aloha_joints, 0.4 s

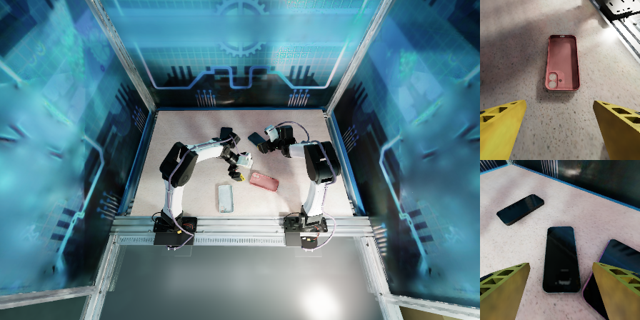R joints 12 110 55 14 -23 -18, 452 -144 61, 60 53 -59, 65 -76 -1, 85. L joints -36 116 75 -34 42 67, 265 -31 58, -24 -64 -73, -94 34 1, 89. Camera -191 -5 972, 50 1 -87, 0 -100 -1
[-0.634, 2.021, 1.315, -0.595, 0.731, 1.170, 0.96, 0.214, 1.924, 0.968, 0.247, -0.398, -0.308, 0.92]

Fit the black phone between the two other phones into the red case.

[-0.628, 2.014, 1.322, -0.606, 0.801, 1.184, 0.96, 0.214, 1.924, 0.968, 0.247, -0.398, -0.308, 0.91]
